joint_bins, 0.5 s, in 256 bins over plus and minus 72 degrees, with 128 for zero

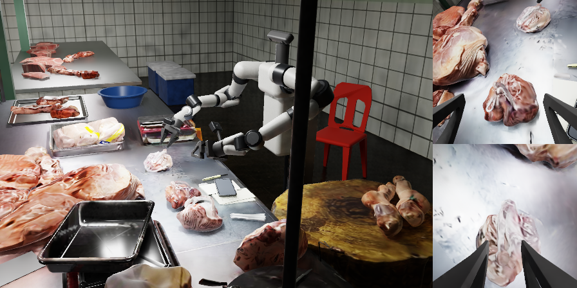R joints 1 53 -10 -132 9 49 -29, 488 -195 131, 58 33 -74, 71 -65 27, 36. L joints -24 88 -44 -115 33 -22 -28, 435 205 214, 46 -76 -46, -88 -33 -34, 89. Camera 931 1690 831, -33 -88 -34, -94 35 0

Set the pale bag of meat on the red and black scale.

125 118 119 142 120 122 131 101 128 128 128 128 128 129 128 255
